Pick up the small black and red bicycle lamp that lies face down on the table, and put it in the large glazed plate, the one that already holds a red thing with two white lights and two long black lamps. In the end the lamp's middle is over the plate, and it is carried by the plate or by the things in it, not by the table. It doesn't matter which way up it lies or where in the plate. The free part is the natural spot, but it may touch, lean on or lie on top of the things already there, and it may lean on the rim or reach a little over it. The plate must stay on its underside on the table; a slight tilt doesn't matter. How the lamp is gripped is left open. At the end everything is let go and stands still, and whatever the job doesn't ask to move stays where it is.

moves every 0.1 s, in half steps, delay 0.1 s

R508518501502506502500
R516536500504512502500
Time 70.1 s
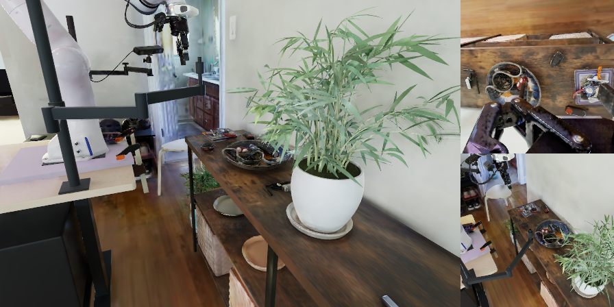C521 R453513537514597481470523593088e340430492

R528564501508518503500
R538584500510520503500
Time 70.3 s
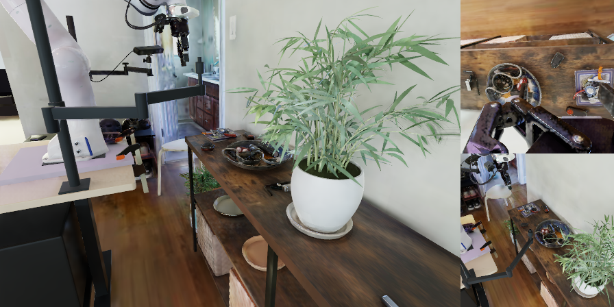C521 R454515537513597481472523593088e341430492

R534578500510518503500
R534582502510518503500
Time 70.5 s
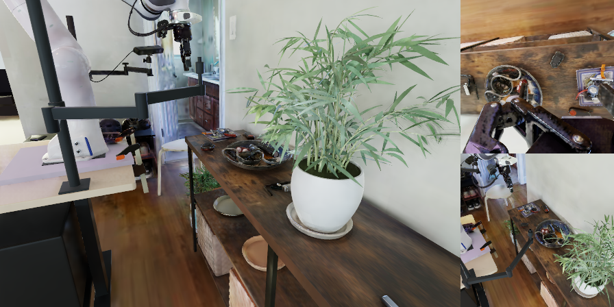C521 R457521537512598482476521595088e345429494

R533582504510518503500
R533586504510518501500
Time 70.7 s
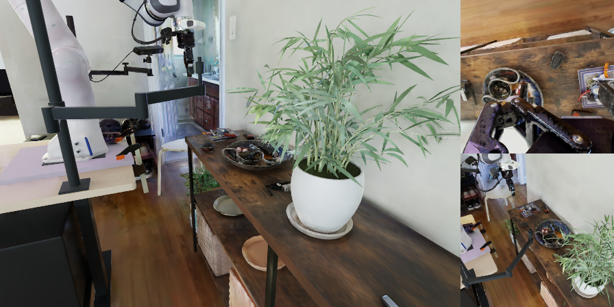C521 R459527536510598483479519596088e349428495

R532592502510518503500
R534594502510520503500
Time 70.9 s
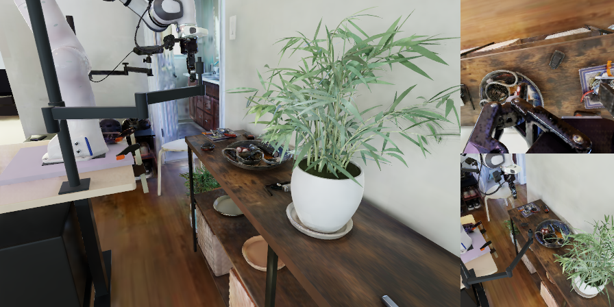C521 R461533537509598484482518597088e354428497

R534594502510520503500
R532596502510520503500
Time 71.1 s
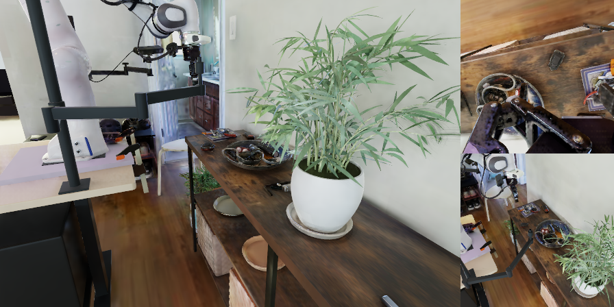C521 R464540537508599485486516598088e359428499

R530596503510520503500
R530596503510520501500
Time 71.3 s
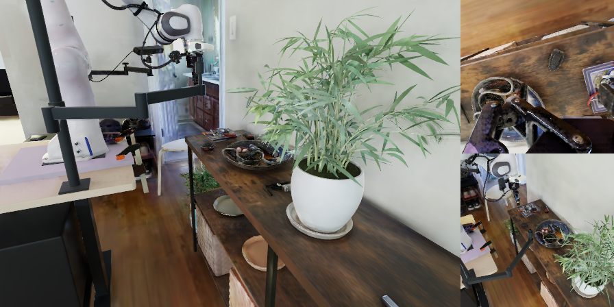C521 R466547537507599487490514598088e365428500

R528596503510520501500
R526596501510520501500
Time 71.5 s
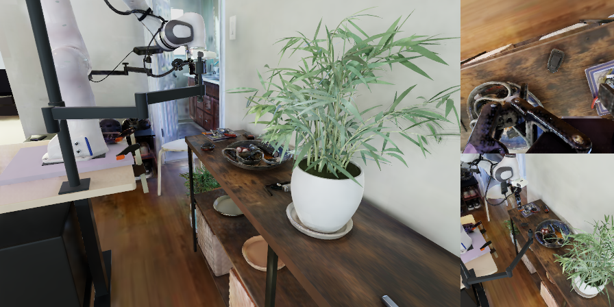C521 R468555537506599488494512599088e371429502

R524596501510520503500
R524596499510520503500
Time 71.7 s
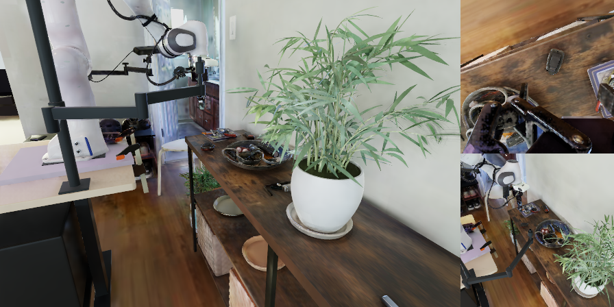C521 R470562537505599490498510599088e377430503

R524596501510520501500
R525594503508520501500
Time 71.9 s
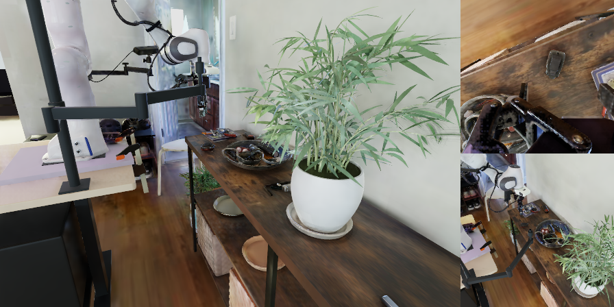C521 R471569537503600492502508600088e383432505

R521566504506516501500
R519560504506514501500
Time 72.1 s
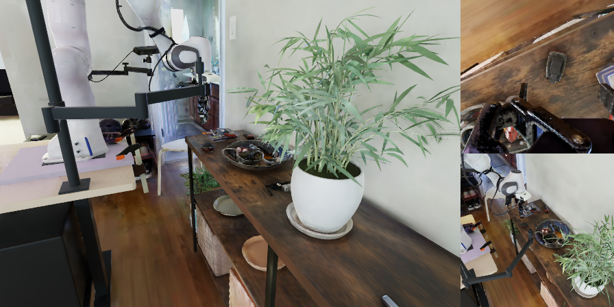C521 R471576537502600493506506600088e389434506

R521552504506514501500
R519548504508516499500
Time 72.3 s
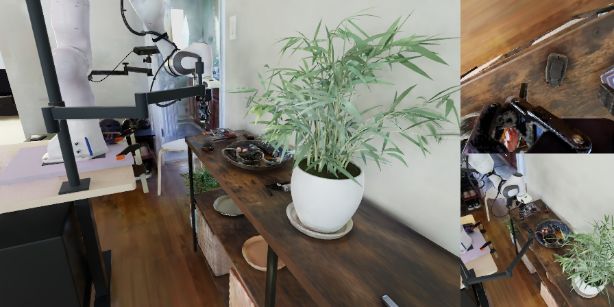C521 R472581537501600494508506600088e393436507

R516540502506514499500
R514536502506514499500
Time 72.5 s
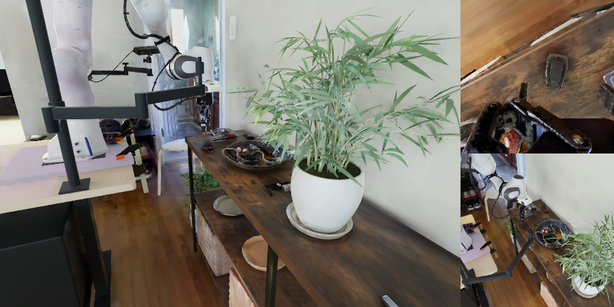C521 R473585537501600495511504599088e396437508

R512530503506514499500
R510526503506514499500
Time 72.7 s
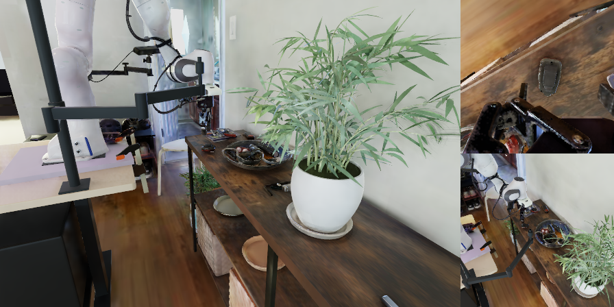C521 R473588537501600496513504599088e398438508

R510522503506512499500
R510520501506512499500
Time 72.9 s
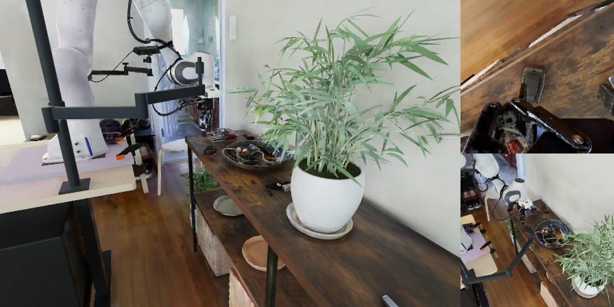C521 R473590537500600497515503599088e400439508

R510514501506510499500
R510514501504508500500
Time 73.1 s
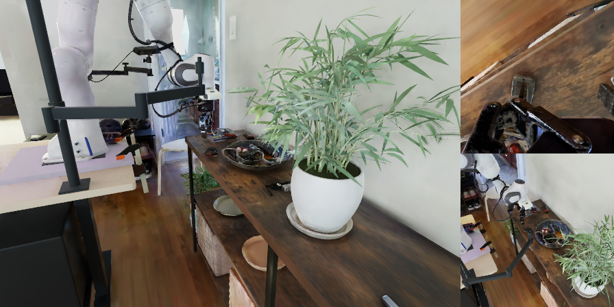C521 R473591537500600498517502599088e401440508

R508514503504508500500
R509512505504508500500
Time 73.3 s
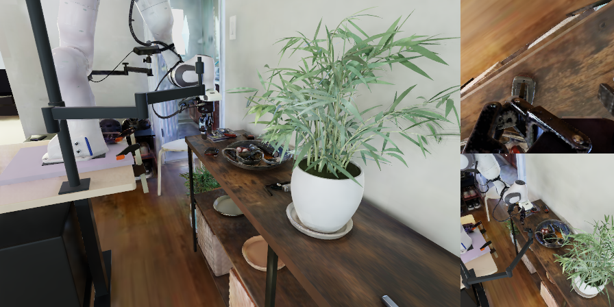C521 R473592537500600498518502598088e402441508

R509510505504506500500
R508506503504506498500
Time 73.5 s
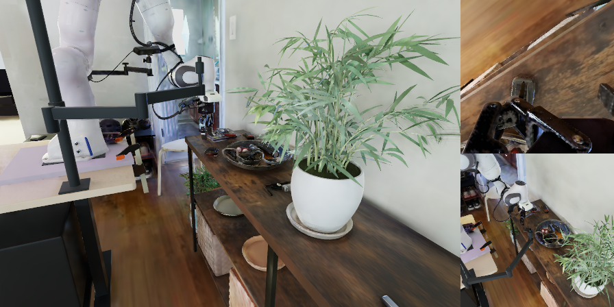C521 R473593537499600499519501598088e403441509

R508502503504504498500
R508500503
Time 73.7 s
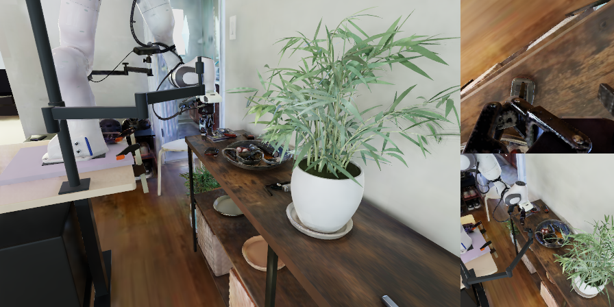C521 R473594537499600499519501598088e403441509

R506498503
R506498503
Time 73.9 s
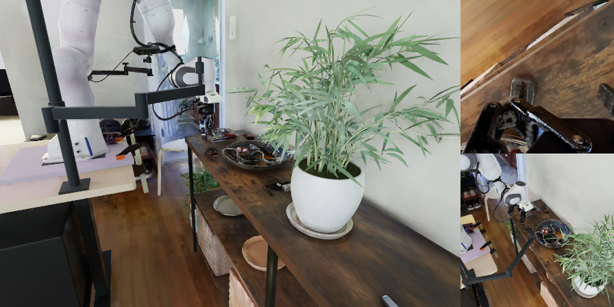C521 R474594537500600499519501598088e404442509

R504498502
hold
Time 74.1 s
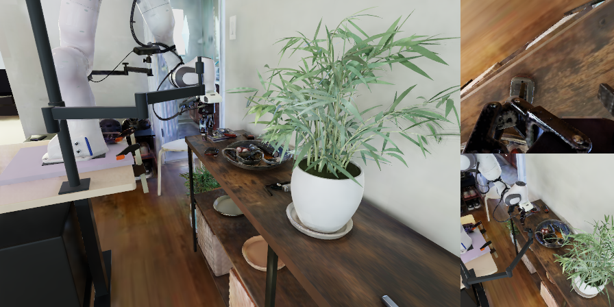C521 R474594537500600500520500598088e404442509

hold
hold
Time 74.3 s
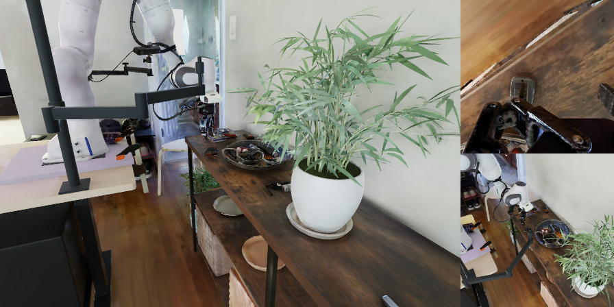C521 R474594537500600500521500598088e404442508

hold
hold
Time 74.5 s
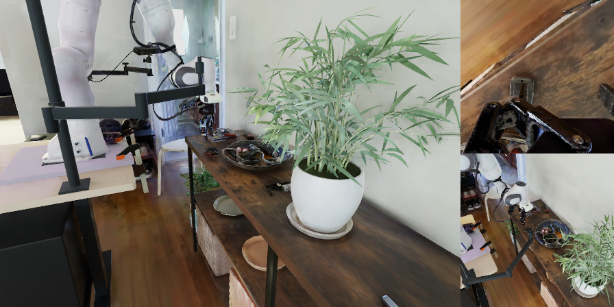C521 R474594537500600500521500598088e404442508

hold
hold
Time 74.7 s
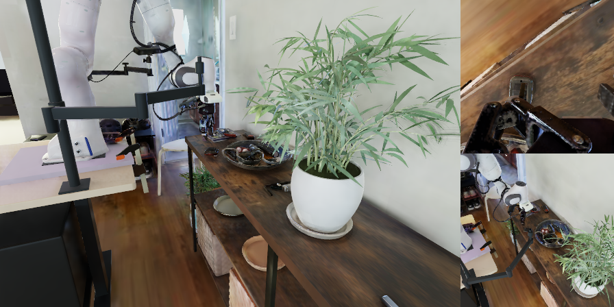C521 R474594537500600500521500598088e404442508

hold
R506490479
R510482461
R517482434500500500488
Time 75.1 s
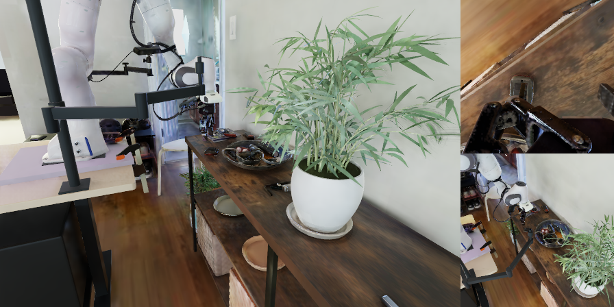C521 R475594536500600501521499598088e404442508

R519482417498500500488
R516482428498500500489
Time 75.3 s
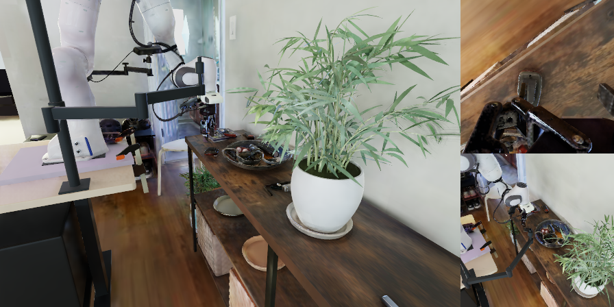C521 R476593532500600501522499598081e404441506

R510502445498500500491
R504516461498498500491
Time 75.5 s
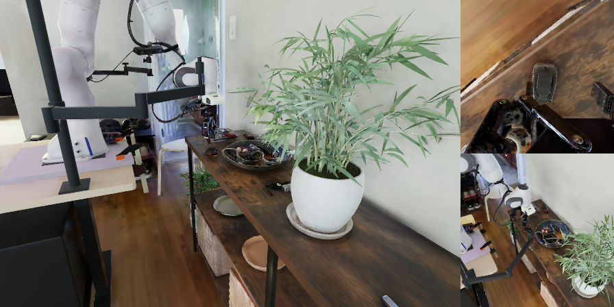C521 R478593526500600501522499598075e405441504

R499520476498498500492
R498530484
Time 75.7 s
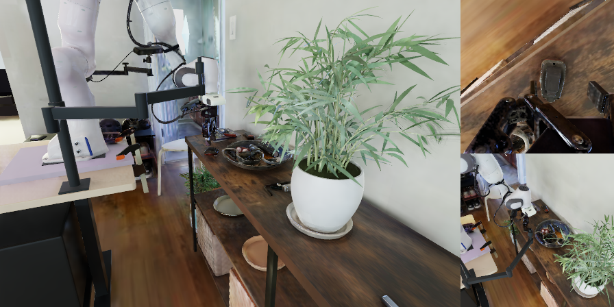C521 R478594524500600501522499597067e405442503

R499534490
R499534490
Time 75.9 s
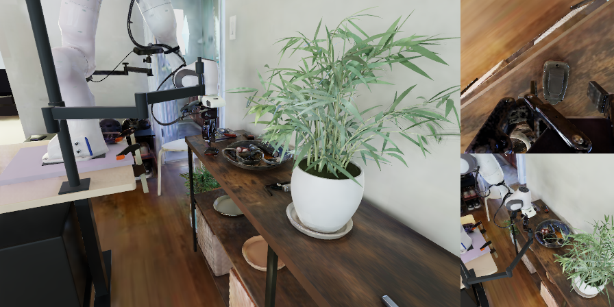C521 R478596523500600501523499597067e406443503

R501526492
R503522492
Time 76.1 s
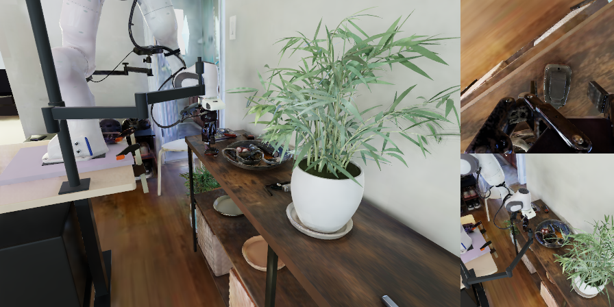C521 R478598523500600501523499597067e408444504

R505518491
R507518491
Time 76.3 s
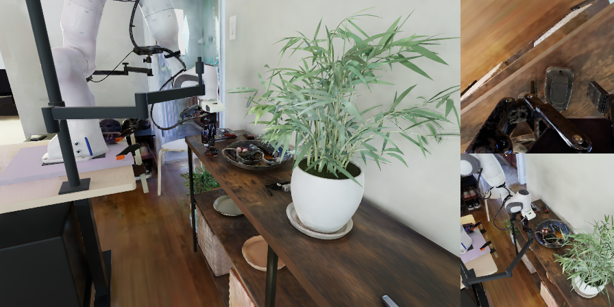C521 R477600523500600501523499597067e409445504

R507516491
R507516491
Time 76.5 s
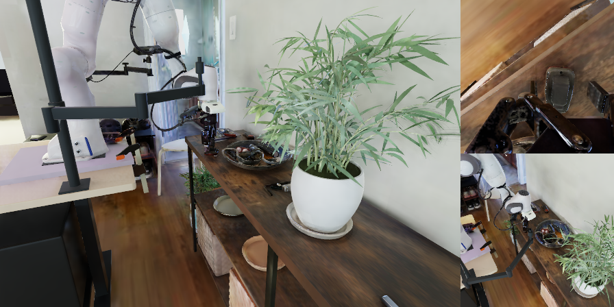C521 R477601523500600501523499597067e410445504

R505514493
R505510493496496500460
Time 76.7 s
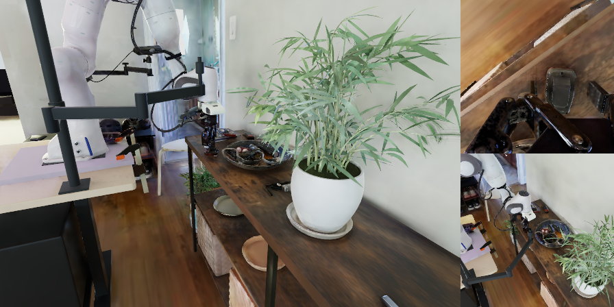C521 R478602523500600502523499597067e411446504

R505506493496496500460
R505504493496496498460
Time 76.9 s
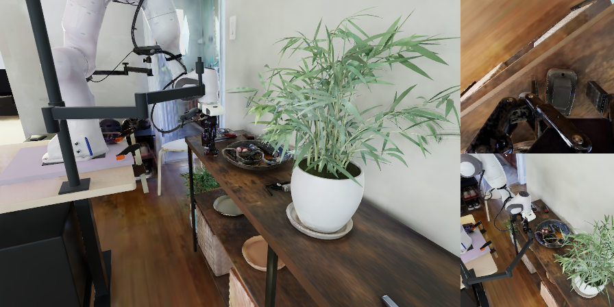C521 R478603523500600502523499597056e411446504

R505502493496496498460
R503502492496496498464
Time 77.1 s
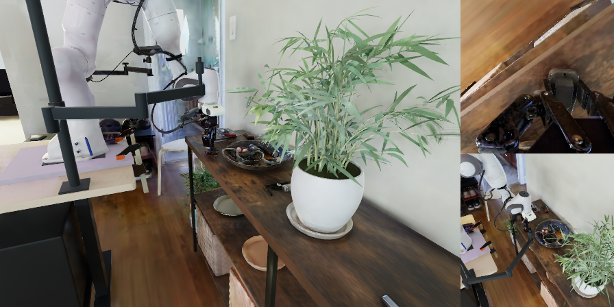C521 R478603523500600502523499597036e412447504

R503502494496496500464
R502502496498496500464
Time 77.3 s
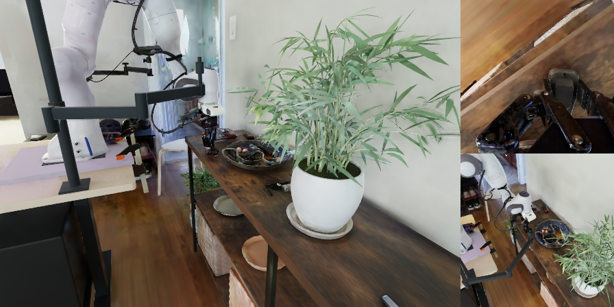C521 R478603522500600501523499597036e412447504

hold
hold
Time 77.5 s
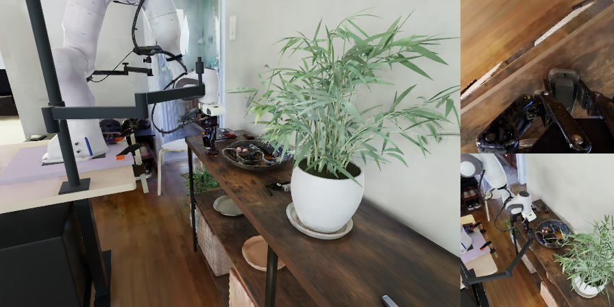C521 R478603522500600501522499598036e411447505

hold
hold
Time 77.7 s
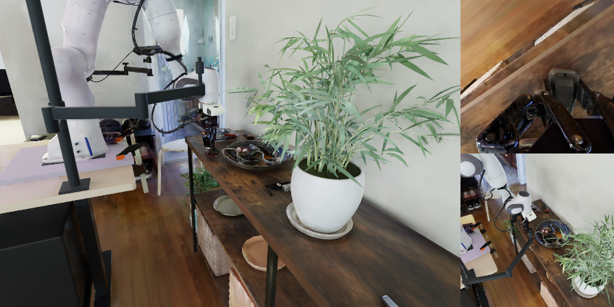C521 R478603522500600501521499598036e411447505

hold
hold
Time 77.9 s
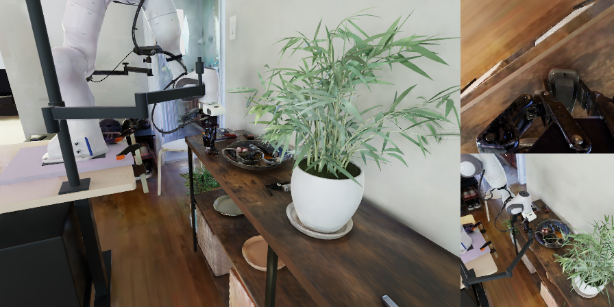C521 R478603522500600500521500598036e412447505

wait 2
R500482498
R502462498
R513428492500504500490
R523394489500508500490
